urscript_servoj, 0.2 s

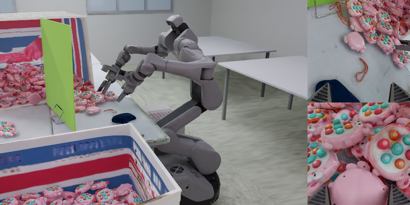R joints -100 -54 50 -126 70 -58 6, 425 -420 52, 63 19 -75, 17 -98 -11, 87. L joints 44 85 1 -129 -131 56 8, 386 66 190, 21 -75 -63, -50 -64 58, 87. Base. Camera 793 1739 760, -33 -88 -34, -94 35 0
servoj([-1.7526, -0.9381, 0.8805, -2.1907, 1.2298, -1.0071, 0.1028]) # right
rq_move(69) # right
servoj([0.7736, 1.4782, 0.0227, -2.2438, -2.2778, 0.9782, 0.1358]) # left
rq_move(70) # left
set_base([0.000, 0.000, 0.0000])

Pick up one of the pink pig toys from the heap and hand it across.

servoj([-1.7560, -0.9493, 0.8784, -2.1825, 1.2419, -1.0145, 0.0970]) # right
rq_move(157) # right
servoj([0.5863, 1.4582, 0.1641, -2.2272, -2.3467, 0.9769, 0.2062]) # left
rq_move(68) # left
set_base([0.000, 0.000, -0.0003])
